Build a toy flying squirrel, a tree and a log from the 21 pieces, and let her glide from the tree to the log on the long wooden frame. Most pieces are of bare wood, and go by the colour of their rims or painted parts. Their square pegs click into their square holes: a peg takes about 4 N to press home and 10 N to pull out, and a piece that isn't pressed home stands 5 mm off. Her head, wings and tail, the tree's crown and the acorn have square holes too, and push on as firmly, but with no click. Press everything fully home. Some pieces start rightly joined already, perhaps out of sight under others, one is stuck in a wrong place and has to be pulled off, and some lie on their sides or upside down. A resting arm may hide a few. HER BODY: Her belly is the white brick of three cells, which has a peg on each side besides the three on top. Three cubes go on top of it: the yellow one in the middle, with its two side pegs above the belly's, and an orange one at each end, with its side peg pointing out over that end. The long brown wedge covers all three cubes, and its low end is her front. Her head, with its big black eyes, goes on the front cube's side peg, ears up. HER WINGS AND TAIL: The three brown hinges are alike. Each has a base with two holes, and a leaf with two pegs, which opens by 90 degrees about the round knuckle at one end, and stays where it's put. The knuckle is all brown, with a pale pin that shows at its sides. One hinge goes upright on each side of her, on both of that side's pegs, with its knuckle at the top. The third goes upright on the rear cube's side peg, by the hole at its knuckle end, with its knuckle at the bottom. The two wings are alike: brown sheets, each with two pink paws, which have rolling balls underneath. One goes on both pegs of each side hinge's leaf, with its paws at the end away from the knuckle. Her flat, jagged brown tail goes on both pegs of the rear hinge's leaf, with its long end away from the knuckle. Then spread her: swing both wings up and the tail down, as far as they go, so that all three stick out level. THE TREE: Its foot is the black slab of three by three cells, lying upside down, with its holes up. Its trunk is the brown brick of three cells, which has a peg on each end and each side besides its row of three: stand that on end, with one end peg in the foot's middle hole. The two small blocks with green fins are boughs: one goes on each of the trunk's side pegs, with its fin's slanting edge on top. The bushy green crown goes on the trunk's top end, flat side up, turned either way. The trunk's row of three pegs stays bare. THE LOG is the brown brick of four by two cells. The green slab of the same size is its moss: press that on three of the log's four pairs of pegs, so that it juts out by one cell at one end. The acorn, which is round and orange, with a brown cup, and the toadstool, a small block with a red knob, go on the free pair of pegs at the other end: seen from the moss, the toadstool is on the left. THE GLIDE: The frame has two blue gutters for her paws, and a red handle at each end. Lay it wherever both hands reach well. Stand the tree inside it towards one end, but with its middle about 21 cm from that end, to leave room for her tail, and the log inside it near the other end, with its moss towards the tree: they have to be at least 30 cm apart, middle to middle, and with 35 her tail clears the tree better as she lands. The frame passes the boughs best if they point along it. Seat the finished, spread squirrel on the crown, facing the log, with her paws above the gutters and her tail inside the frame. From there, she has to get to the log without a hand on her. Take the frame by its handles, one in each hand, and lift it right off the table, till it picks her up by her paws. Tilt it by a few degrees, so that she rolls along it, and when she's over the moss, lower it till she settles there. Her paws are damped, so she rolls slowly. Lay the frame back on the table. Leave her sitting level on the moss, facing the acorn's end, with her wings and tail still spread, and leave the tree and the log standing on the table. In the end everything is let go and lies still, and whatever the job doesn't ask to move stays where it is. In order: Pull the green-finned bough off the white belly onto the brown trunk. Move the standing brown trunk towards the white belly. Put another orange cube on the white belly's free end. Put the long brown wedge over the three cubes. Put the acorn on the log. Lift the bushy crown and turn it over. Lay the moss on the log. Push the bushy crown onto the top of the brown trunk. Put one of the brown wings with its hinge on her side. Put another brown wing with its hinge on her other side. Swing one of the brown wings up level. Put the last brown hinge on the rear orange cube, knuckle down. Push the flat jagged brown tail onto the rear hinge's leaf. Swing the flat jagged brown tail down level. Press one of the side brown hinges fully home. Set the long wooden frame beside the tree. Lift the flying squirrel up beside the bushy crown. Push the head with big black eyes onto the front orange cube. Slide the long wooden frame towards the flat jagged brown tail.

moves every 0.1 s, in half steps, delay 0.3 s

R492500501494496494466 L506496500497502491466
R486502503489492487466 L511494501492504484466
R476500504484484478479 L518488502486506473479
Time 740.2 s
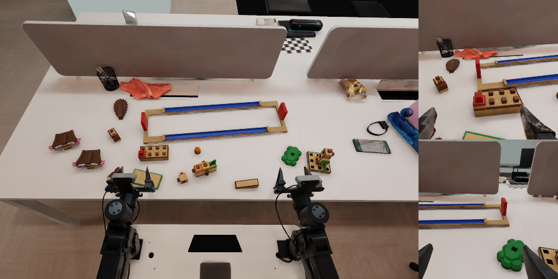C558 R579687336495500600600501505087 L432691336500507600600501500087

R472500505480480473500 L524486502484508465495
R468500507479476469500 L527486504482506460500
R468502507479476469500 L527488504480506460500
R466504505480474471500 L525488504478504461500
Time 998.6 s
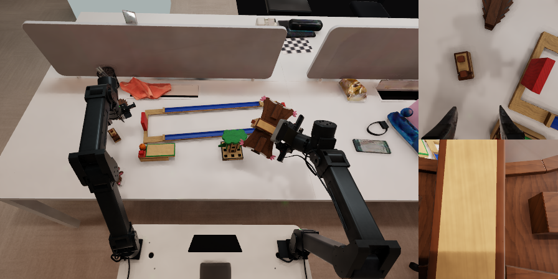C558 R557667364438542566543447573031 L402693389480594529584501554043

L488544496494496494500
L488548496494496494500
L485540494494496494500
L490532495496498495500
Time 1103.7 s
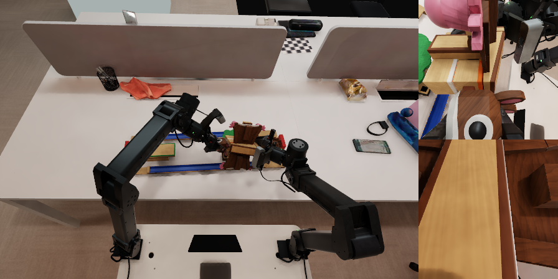C558 R537682361418518554517417554031 L512670348579560487525450417043

R490494489501492502490 L511502494
R490496489501492502490 L511502494
R490494489501492502490 L511502496
R490494489501492502490 L509502497
R490496489501492502490 L509502495
R488494489501492502490 L509500495
R488492489501492502490 L509500497
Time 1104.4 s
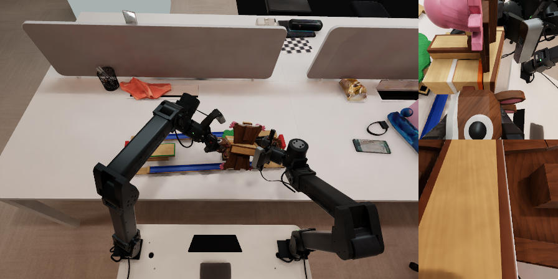C558 R537682361417518554517418554031 L513670347578561486525449417043

R488492489501492502490 L509500495
R489494491501492504490 L507500496
R489492491503492503490 L508500497
R489492491503492503490 L509500497
R489492491503492503490 L509500497
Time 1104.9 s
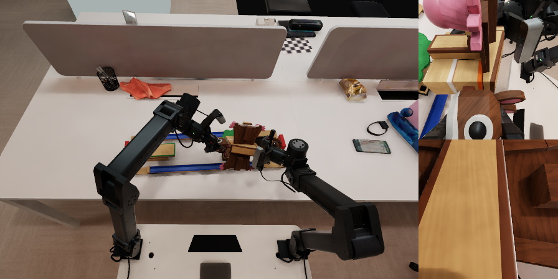C558 R537683361417518553517418555031 L513670347578561486525449417043

R489490491503492503490 L508500497
R488492489503492501490 L508500497
R489492491503492501490 L498498494
R490494491501492502490 L489498493
R490494491501494502490 L483498493
R492494494 L480496496
R497494497 L479496501
R500496500 L477496501
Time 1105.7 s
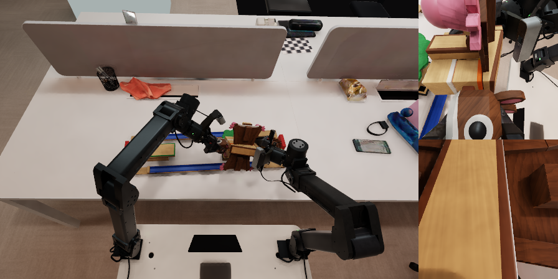C558 R536683360416518552516418555031 L512670346579560485522449417043

L476498504501496504490
R503502503 L482502508502494506490
R506504504 L487506511502494506490
R506504504 L487506511502494506490
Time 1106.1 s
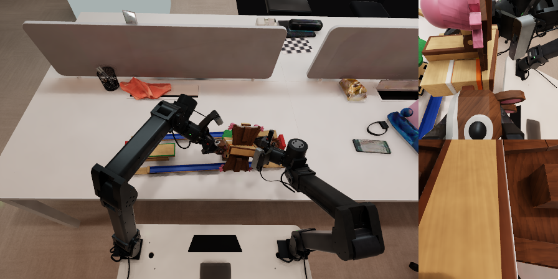C558 R535681359415517550516418554031 L511669345580558482519448417043

R506504504 L485506512502494506490
R506504504 L485506512502494506490
R506504504 L485506512502494506490
R504506505 L485506512502494506490
R504506505 L490502508501494504490
R503504503 L492500503
R503504501 L496498501
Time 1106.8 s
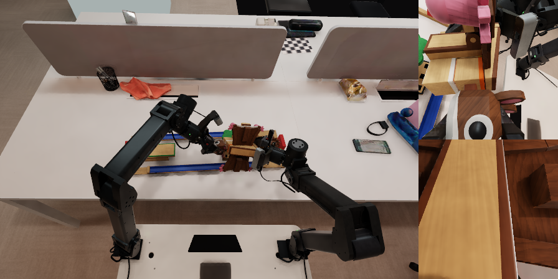C558 R535681359415516550516417554031 L510670345579559484521449417043

R500504500
hold
hold
hold
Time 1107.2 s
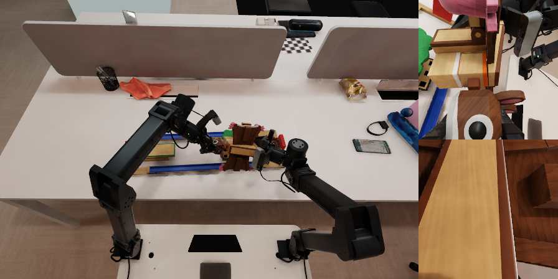C558 R535681359416517551516417554031 L509670346579560485523449417043

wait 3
L501500504502500499490
L504500505504500499490
L504500505
hold
L504502501
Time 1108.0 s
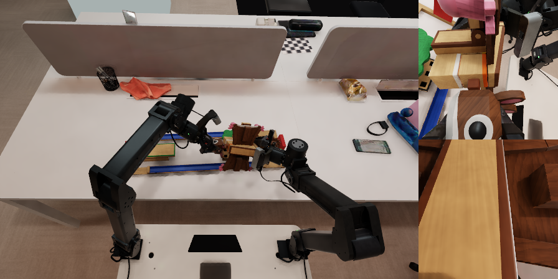C558 R535681359416517551516418554031 L509670346579560486523450417043

L506502500
L509502501
L508502499
L509504501
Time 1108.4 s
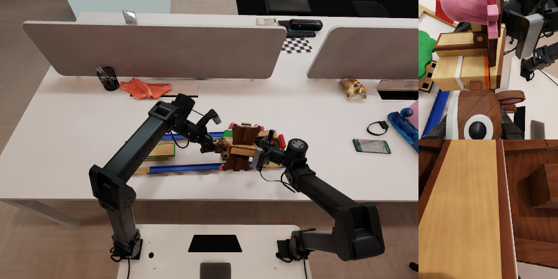C558 R535681359416517551516418554031 L510670347579560487523450416043

L509504501
L507504502
L504504501
L503506503
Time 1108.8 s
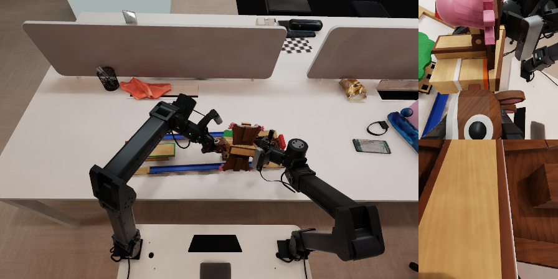C558 R535681359416517551516418554031 L511670347579559487523451416043

L501508504
L502506506
L502502506
L503498503
L504496501
L505498496
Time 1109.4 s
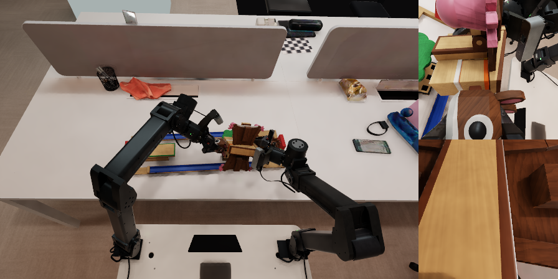C558 R535681359416517551516418554031 L511670347579560487523450416043

L504500492
L503506490
L503506490
R499496498503498501490 L502508495
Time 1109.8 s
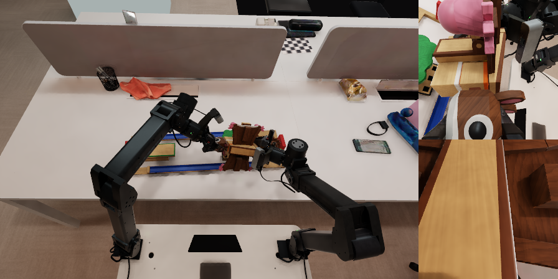C558 R535682359416517551516418555031 L511669347579560487524451416043

L501508502
L500504506
L499502511
R497496497503498501490 L508500506501504497490
